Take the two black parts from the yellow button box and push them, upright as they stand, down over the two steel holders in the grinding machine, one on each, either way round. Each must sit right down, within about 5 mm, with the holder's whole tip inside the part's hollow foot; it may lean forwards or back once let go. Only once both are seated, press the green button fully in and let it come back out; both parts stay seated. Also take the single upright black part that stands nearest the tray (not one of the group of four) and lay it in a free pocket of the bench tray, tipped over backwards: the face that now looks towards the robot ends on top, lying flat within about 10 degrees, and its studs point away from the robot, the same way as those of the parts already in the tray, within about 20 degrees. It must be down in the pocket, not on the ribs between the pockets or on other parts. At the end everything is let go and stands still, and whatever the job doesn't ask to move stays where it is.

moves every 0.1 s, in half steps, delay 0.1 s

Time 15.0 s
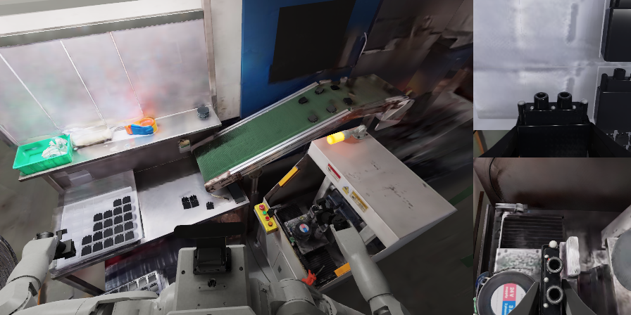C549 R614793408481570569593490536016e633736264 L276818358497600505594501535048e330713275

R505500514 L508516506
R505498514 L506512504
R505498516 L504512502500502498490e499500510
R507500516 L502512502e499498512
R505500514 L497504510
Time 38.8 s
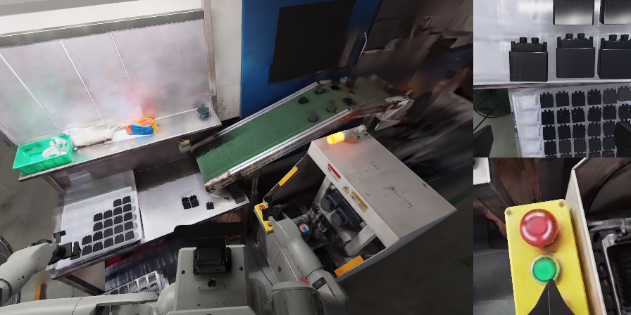C549 R546829425485581556597501524000e597774295 L288802352493597521594499535089e327677266

R513496511
R510492509
R506494506
R506496504
R504496504
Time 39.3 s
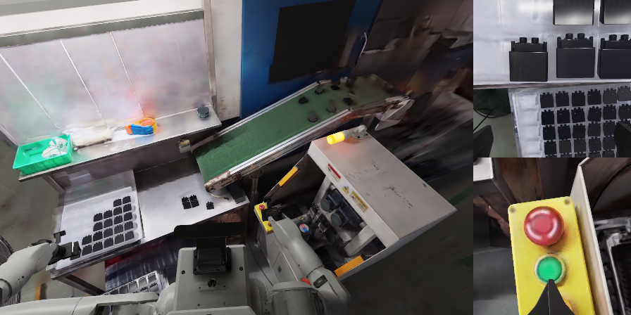C549 R548829426486581557597500523000e598773296 L288802352493597521594499535089e327677266

R502498502
hold
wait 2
R498504504
R498510508
R496510508
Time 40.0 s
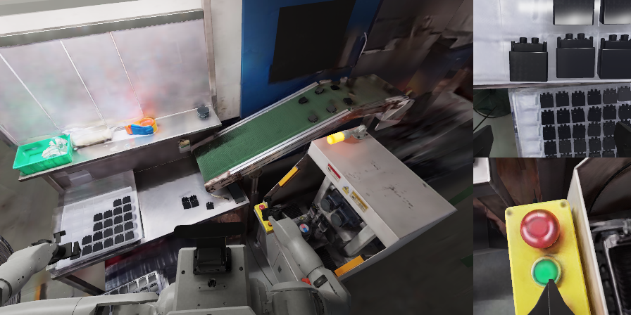C549 R549829427487581558598500522000e599772297 L288802352493597521594499535089e327677266

R492510506e515486521
R488514505e517482523
R496510506
R509502515
R501506510
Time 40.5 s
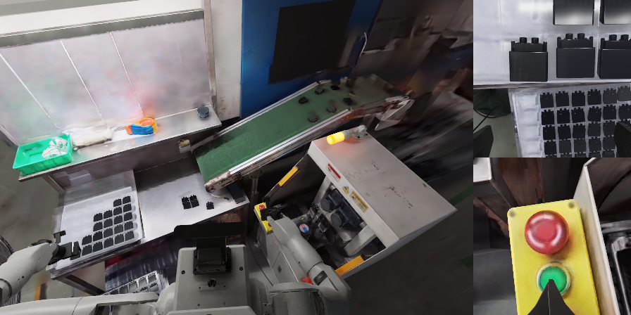C549 R547832429487581557597500522000e600771301 L288802352493597521594499535089e327677266

R496510506e509488517
R494514502e513486519
R496514502
R508508506
R504508502
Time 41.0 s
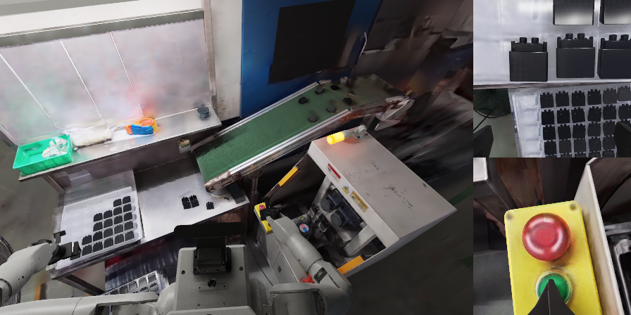C549 R547835430487581557598500522000e602769303 L288802352493597521594499535089e327677266

R496510498
R498512498e511488511
R498514496e513486513
R500510496
R502508498
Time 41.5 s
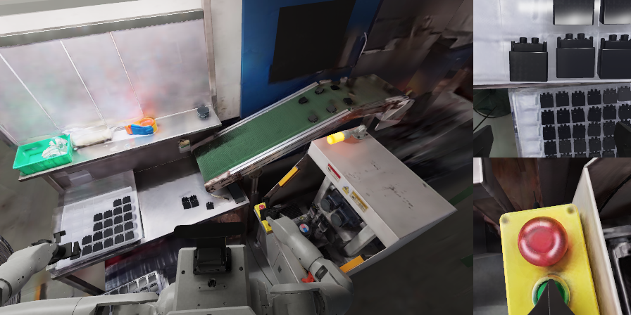C549 R546835431486580558597500523000e603768305 L288802352493597521594499535089e327677266

R500512496
R500516492
R500516492
R500518492e508492506
R500518492e508490508
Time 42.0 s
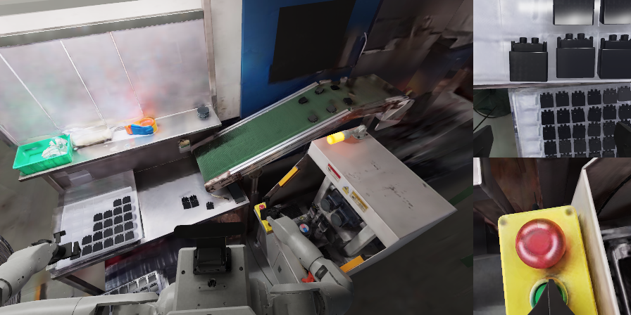C549 R546836431487580559598500522000e603767305 L288802352493597521594499535089e327677266

R503520490
R505518490
R503522490
R500500500500500500500
hold
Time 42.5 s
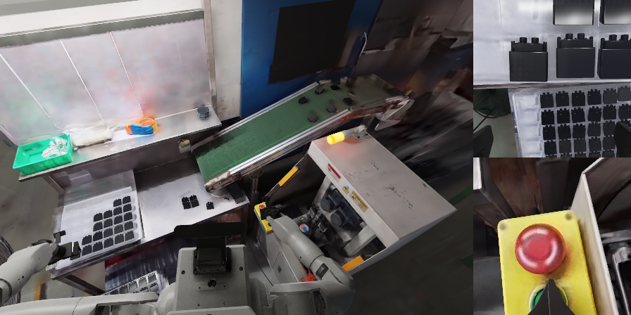C549 R546836432486579559597501522000e604766307 L288802352493597521594499535089e327677266

R500504498
R498506496
R498486496
R498466494
R493446488498500500527
R489434483500500500527
R474446468500498500540
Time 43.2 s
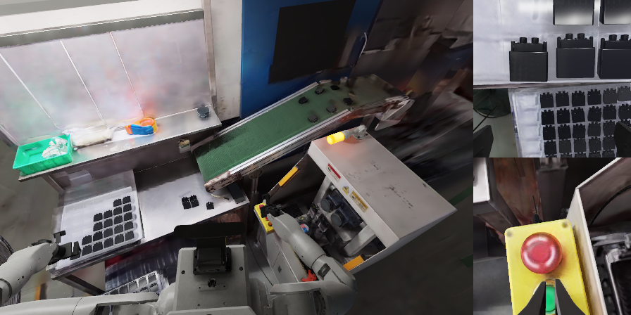C549 R546825432487579560598500521023e606764306 L288802352493597521594499535089e327677266

R462460456498498502539e521486487
R466484460496498502540e518486493
R479494475498496500537
R493496490500500498522
R490492491500500500509
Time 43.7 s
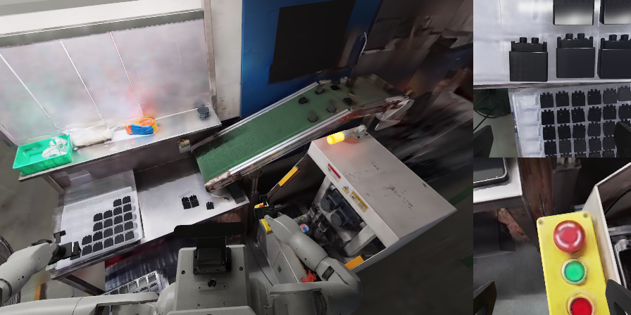C549 R541820425487580559598500522088e610762305 L288802352493597521594499535089e327677266

R487494489e512488505
R491500489e512488507
R498500496
R500494502
R498496502
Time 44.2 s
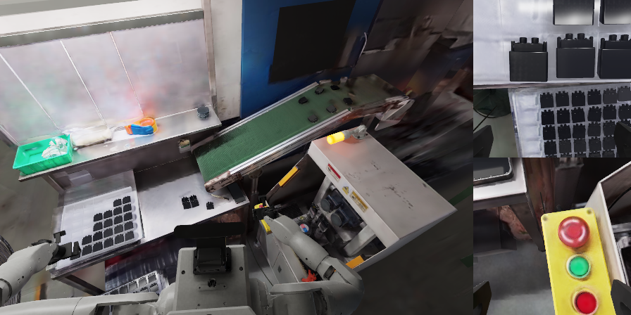C549 R540819423486580558597500522089e611761305 L288802352493597521594499535089e327677266

R496498500
hold
hold
hold
hold
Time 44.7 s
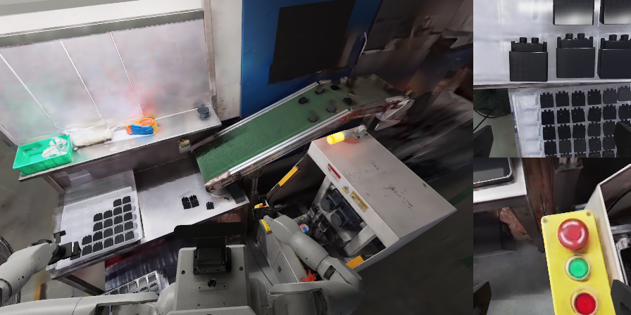C549 R539819423486580558597500522089e611761305 L288802352493597521594499535089e327677266

hold
hold
hold
hold
hold
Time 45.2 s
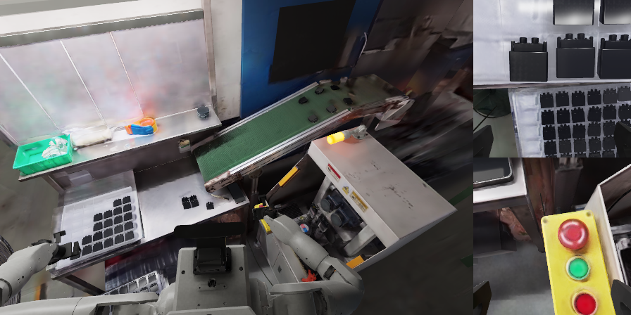C549 R539819423486580558597500523089e611761305 L288802352493597521594499535089e327677266

hold
hold
hold
hold
hold
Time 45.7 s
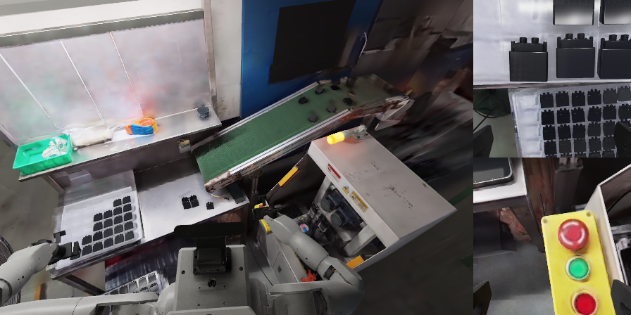C549 R539819423486580558597500523089e611761305 L288802352493597521594499535089e327677266

done
